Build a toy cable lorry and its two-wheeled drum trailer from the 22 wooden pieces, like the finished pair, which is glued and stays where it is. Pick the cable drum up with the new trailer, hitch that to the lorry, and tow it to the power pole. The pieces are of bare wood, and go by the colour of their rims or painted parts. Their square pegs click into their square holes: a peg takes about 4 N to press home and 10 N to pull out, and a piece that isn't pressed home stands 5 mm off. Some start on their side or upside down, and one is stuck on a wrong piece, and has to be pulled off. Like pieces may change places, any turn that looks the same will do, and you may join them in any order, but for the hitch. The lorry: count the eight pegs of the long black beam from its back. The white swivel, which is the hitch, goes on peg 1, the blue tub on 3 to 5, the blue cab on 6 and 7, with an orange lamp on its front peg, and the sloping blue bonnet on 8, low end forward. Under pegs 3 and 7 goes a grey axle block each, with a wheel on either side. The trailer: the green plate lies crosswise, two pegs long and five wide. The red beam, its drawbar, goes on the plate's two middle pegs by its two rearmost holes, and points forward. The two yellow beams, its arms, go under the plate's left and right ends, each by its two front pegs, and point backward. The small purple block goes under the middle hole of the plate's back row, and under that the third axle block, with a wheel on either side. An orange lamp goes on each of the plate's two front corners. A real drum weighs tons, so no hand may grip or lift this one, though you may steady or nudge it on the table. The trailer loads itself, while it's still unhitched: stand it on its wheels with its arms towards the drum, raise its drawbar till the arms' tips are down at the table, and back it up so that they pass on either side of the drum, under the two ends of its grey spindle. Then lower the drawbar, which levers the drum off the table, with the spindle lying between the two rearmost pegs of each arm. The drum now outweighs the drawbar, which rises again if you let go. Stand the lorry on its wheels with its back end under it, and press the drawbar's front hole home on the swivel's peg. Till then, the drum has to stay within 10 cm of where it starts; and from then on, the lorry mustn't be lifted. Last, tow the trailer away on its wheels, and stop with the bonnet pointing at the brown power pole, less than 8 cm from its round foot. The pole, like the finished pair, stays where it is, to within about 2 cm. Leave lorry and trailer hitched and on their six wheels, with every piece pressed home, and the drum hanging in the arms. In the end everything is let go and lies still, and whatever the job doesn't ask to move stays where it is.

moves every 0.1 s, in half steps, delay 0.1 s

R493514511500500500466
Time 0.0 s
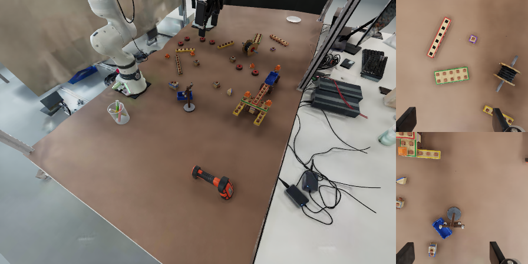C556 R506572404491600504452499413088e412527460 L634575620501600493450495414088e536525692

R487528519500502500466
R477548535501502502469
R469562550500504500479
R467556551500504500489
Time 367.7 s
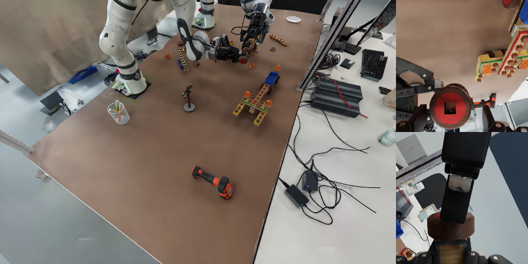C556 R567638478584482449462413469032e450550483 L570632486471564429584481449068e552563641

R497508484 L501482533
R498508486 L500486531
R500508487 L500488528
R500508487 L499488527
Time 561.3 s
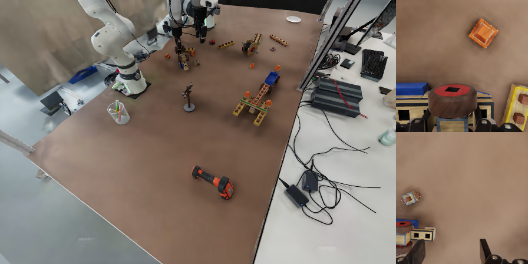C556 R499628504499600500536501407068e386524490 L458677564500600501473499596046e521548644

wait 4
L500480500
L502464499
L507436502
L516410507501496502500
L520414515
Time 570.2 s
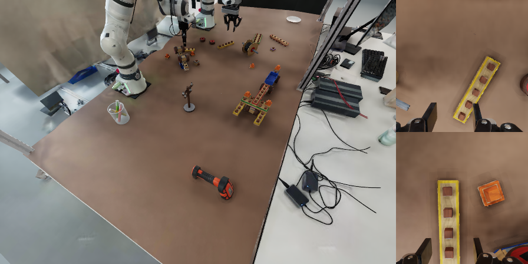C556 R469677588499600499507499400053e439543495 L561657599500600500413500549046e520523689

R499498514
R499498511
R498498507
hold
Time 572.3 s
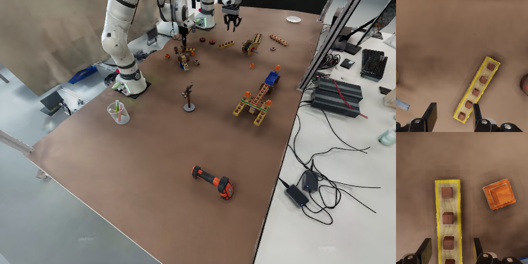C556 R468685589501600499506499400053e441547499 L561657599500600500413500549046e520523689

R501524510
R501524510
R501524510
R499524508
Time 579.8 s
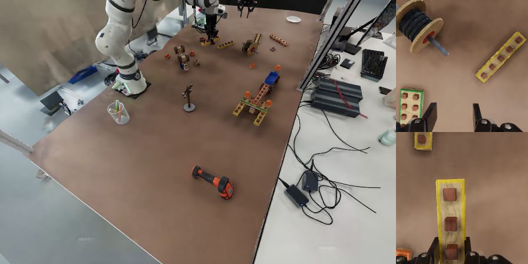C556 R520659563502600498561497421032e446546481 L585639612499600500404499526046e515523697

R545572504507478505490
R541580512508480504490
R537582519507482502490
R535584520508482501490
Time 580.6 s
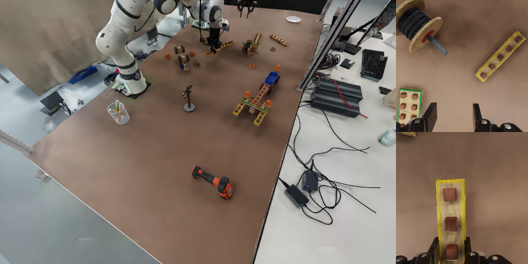C556 R526678559500600497570498429032e455557480 L584639613499600500404499526046e515523697

R525548521507492499490
R522544520507492499490
R522534520507492499490
R521532522507494499490
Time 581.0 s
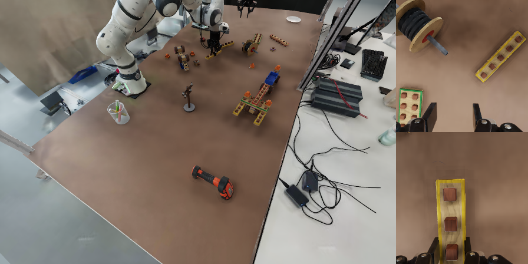C556 R526683559499600497571499430032e457560481 L585639612499600500404499526046e515523697

R521532522507494499490
R519534520506494498490
R519536520504494499490
R518534519504494499490
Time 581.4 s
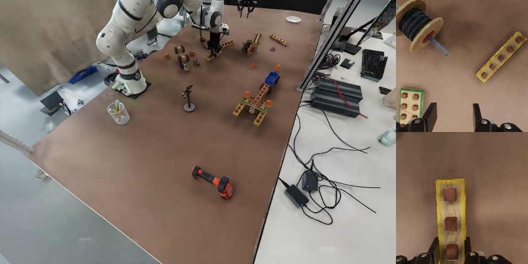C556 R526685559499600498572499430032e458561481 L585639612500600499404500526046e515523697

R519528520507496499490
R519522520507496499490
R519518520507496499490
R518518519506496498490
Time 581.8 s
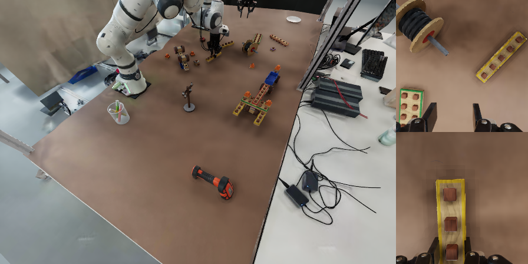C556 R527686559499600497572499430032e459562482 L585639612500600499404500526046e515523697

R518518519506496498490
R514518517504496499490
R509514511
R506508508
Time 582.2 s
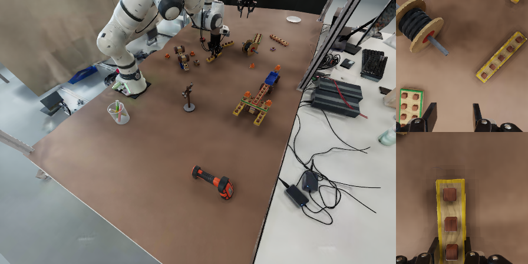C556 R528688561500600499572499431032e459564482 L585639612500600499404500526046e515523697

R503500503
hold
R500494497
R497496497
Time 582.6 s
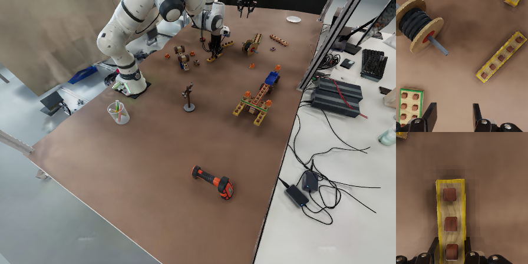C556 R529689562500600500573500432032e460565483 L585639612500600499403500526046e515523697

R497496497
R497496497
R497496497
R497496497
R496496495
R497496497
R496496495
R496496495
R495498497
R495500497
R495500497
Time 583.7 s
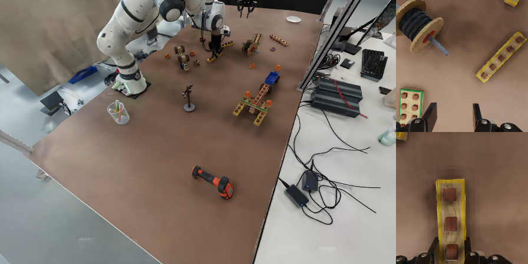C556 R529689562500600500573500432032e460565483 L585639612500600499403500526046e515523697

R495500497
R496500498
hold
hold
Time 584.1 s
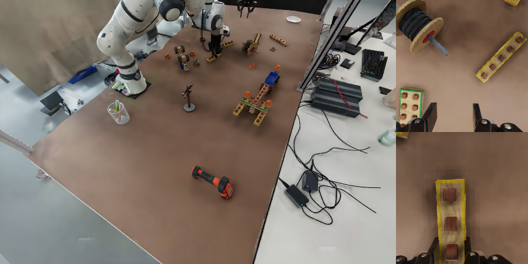C556 R529689562500600500573500432032e460565483 L585639612500600499403500526046e515523697

R500502497
R500506497503500500490
R500508497
R500508500
R501508502
R503508503
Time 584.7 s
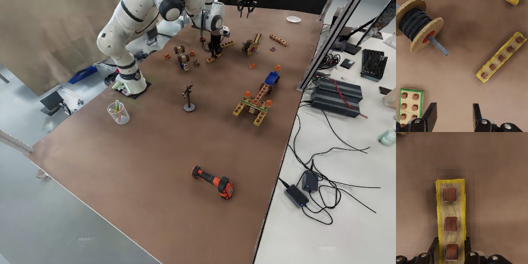C556 R528689561500600499573500432032e460565482 L585639612500600499403500526046e515523697

R503510503
R504512505
R504512505
R505512506
R506512508
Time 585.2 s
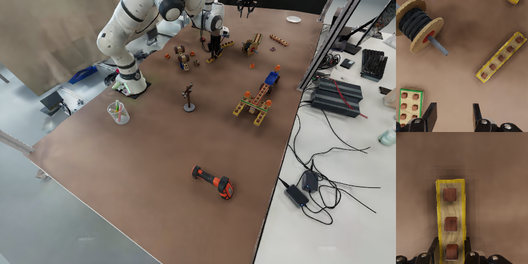C556 R528690560500600499573500432032e460565482 L585639612500600499403500526046e515523697

R505512509
R505512509
R506512510
R506510510
R506510510
R505510509
R504510507
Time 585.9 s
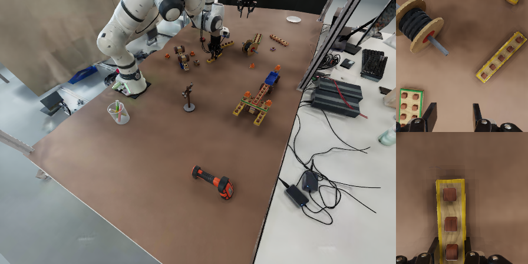C556 R528690561500600500573500432032e460565482 L585639612500600499403500526046e515523697

R502508506
R502508506
R502508506
R502508506
R501504502
R499500498
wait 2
R499500498500500500516 L492508499500506500509
R497500497500500500516 L483518498500512500509
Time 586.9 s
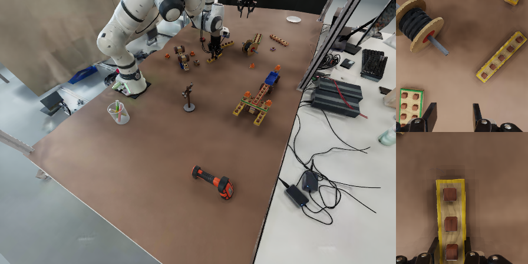C556 R529691561501600500573500432032e460565482 L585639612500600500404500526047e515523697

R497500497500500500516 L468536496500524500506
R497498497498500501509 L456552495500534500500
R497480497 L447568492500542500500
R499464498 L441576492501548502500
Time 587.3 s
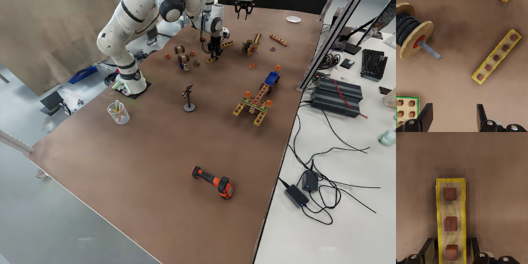C556 R528691561501600501573500432048e460565482 L580643612500600500406500535055e515523697

R499460498 L455564493501540502500
R491438492 L455566493500542503500
R482418484 L454568492500544503500
R476422481 L461560494498538501500
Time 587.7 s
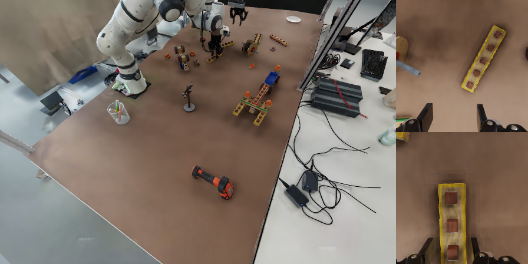C556 R530687562502600503573501432048e459563481 L571653611501600501416500555055e516523695

R452426464495500504500 L461560494500536503500
R431434451494500505500 L461558494500538503500
R414440441494500505500 L460560492500538503500
R406440435493498504500 L460560492500538503500
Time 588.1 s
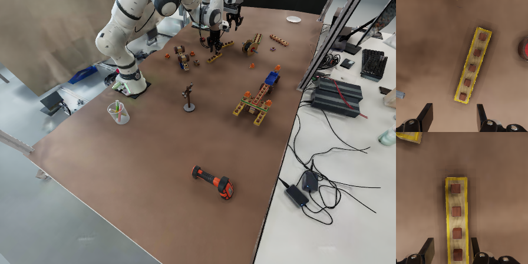C556 R524678559501600503573501432048e454556477 L565661610501600501427500568055e519523692

R404438435494498502500 L460560492500536503500
R405438436 L461556494500536503500
R406438435 L466552494500532503500
R408438434 L469548494500528503500
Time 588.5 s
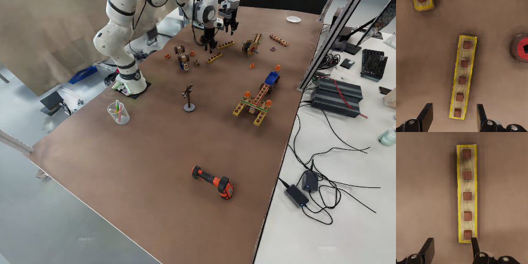C556 R514673553500600502573502432048e447547473 L559668609501600501437500578055e521524689

R410440432 L475544495500524503500
R412442433493500498500 L483540496500518503500
R421446436493500498500 L490538498500514503500
R430452441492500496500 L496534498500510503500
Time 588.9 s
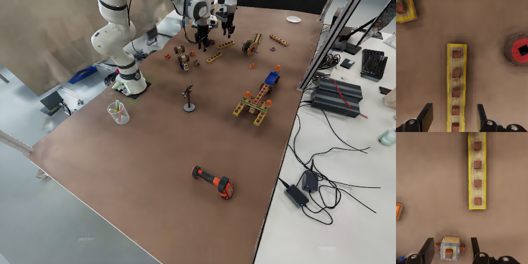C556 R502666547498600503573504432048e435537471 L555673609501600501445500584055e524524686

R452464452493500495500 L499526498500506503500
R461470457493500495500 L502518499
R468474464493500495500 L503512500
R472476469495500497500 L504508499
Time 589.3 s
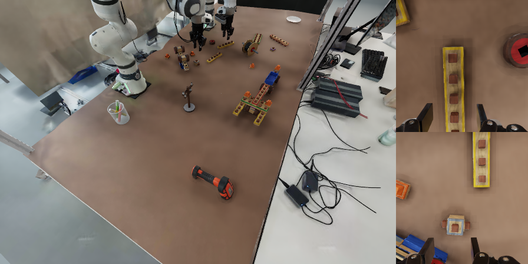C556 R495661542498600503573503432048e422530473 L554676609501600501448500585055e527525684

R477478472493500495500 L504508499
R482480476493500495500 L506506501
R485482476492500494500 L506506501
R488482479492500494500 L506504501
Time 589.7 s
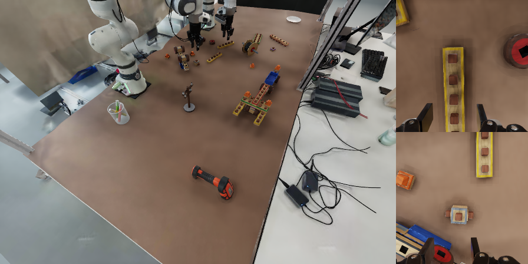C556 R490659539497600504573505432048e412526479 L554676609500600501448500585055e527525684

R489482481492500494500 L504502499
R490482482492498494500
R494484490493498495500 L500498497
R496484495495498497500 L500498497
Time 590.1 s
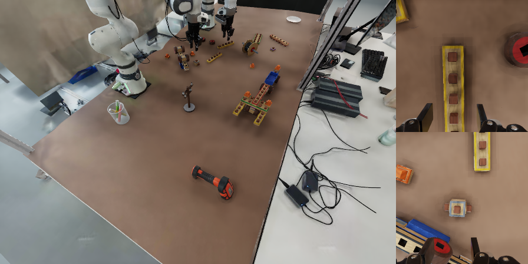C556 R489658536498600502573503431048e404525488 L555677609500600501448499585055e528525683

R496486501 L500498497
R495488504 L500498497
R495488507
R494488508
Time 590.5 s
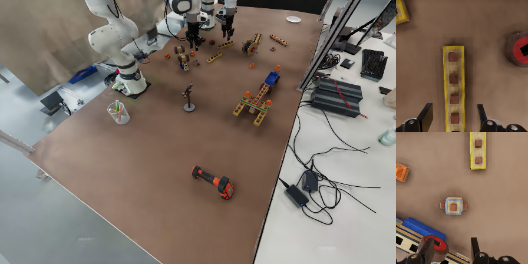C556 R489658535500600500573500432048e401525491 L555677609500600500448500585055e528525683

R494490508
R494490505
R497492503
R500494500
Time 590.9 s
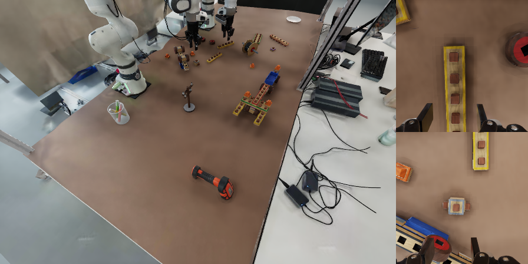C556 R488657536500600500573500432048e399525492 L555677608500600500448500586055e528525683

R503496500
hold
hold
hold
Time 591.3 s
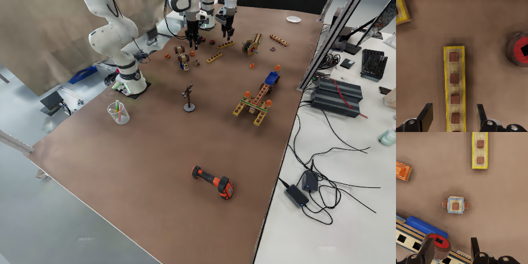C556 R488656536500600499573500432048e398525493 L555677608500600500448500586055e528525683

hold
hold
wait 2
Re503500497
R503496500e501498494
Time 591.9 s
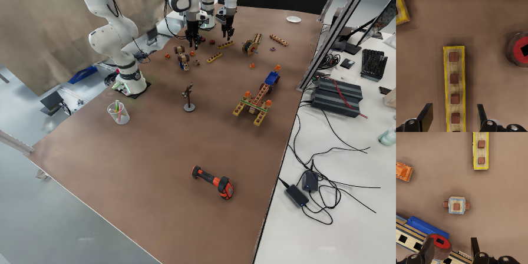C556 R488656536499600500573500432048e399525492 L555677608500600500448500586055e528525683

R504492502500500497500e499498490
R504488502e498496486
R501486504e499496480
R501488507500498497500e502496475
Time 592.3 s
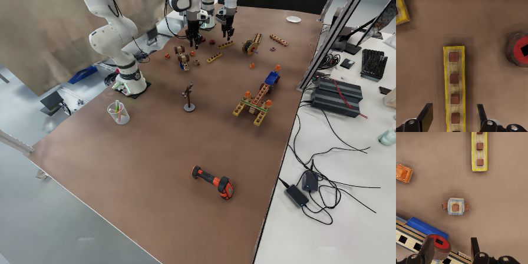C556 R489655536500600501573501432048e399525491 L555677608500600500448500586055e528525683

R498490507e505496472
R495496507e511496473
R494502505e515498474
R491510505e518498477
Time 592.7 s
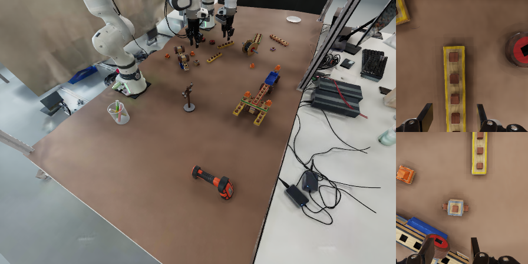C556 R490653536501600502575501434048e399524487 L555677608500600500448500586055e528525683

R490514503496506501500e519500482
R490518501496506501500e518502487
R490520501494506499500e516502492
R492518499494504499500e515502496
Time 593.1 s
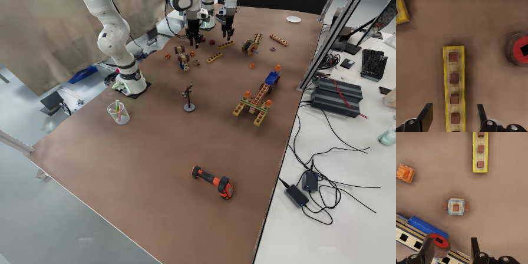C556 R489654536499600502574502433048e402524485 L555677609500600501448500586055e528525683

R493516501494504499500e510502497
R494510502e506500498
R495508504
R495504504
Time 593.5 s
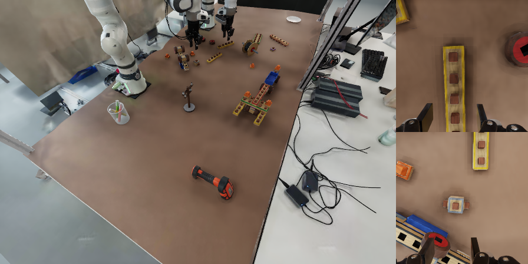C556 R489656535499600500575501433048e403525484 L555677609500600501448499586055e528525683

R497504505
R498504504
R497504503
R500502500
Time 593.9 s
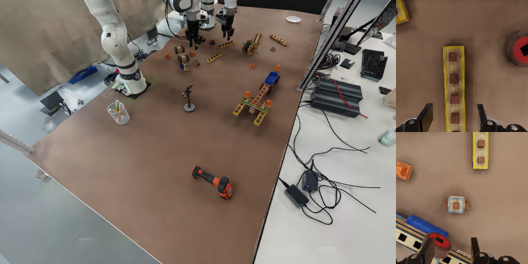C556 R488656536499600499574500432048e404525484 L555677609500600501448499586055e528525683

hold
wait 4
L502510499
L503522497
L506534498
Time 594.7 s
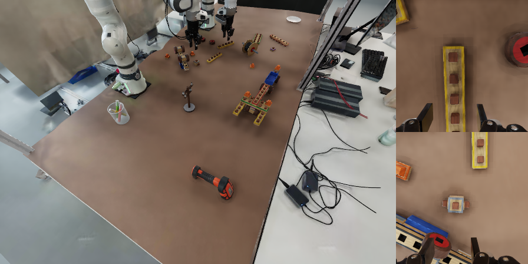C556 R488656536499600499573500432048e404525484 L555677609500600501448499586055e529526683

L507542496
L510546494
L509546489494496499500
L508544488494496499500
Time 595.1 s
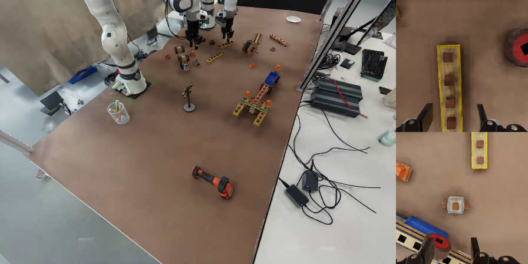C556 R488656536499600499573500432048e404525484 L555681610499600503449497586055e532527680

L505540488494496499500
L503530487493498498500
L503526487493498498500
L501522489495498497500
